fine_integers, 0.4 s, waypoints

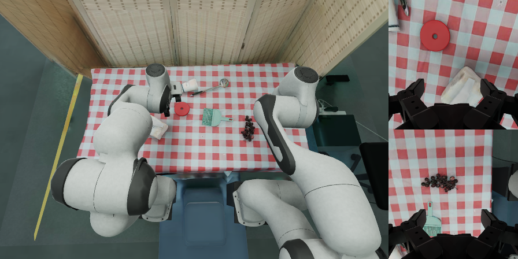R 325 -251 311, -1 2 -100, -100 3 1, 85. L 418 212 196, 3 1 -100, -98 -20 -3, 85. Camera -13 50 1110, 32 1 -95, 4 -100 0
32488,-25138,31061,-21864,22496,315,8495,41849,21230,19597,-24077,19713,-254,8494

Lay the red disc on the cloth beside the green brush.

32488,-25138,31060,-21864,22496,315,8495,47832,19479,8476,-26337,17127,-13,8494
